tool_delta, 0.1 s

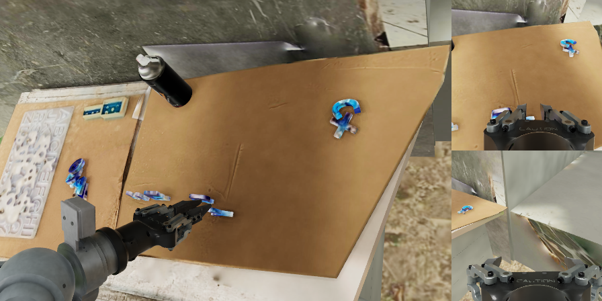R 372 481 46, -26 58 77, 95 -1 32, 101. L -339 604 213, 38 76 53, 87 -11 -48, 23. Camera 704, -40 82 42, 90 44 0

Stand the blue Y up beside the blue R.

L498494504493495516499
